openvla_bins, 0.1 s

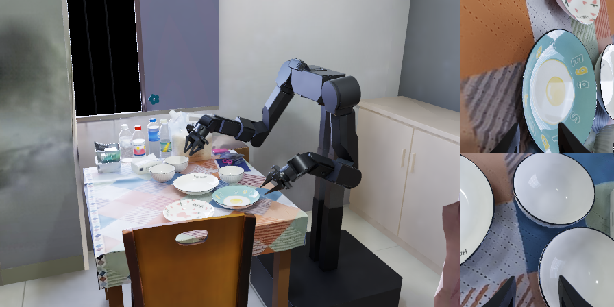R -195 -7 2013, -54 83 -16, -75 -38 54, 33. L 135 139 1677, -77 58 26, -53 -82 24, 29. Camera 796, 0 -94 -34

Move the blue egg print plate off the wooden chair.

128 130 129 129 128 128 84 128 131 130 139 123 128 75
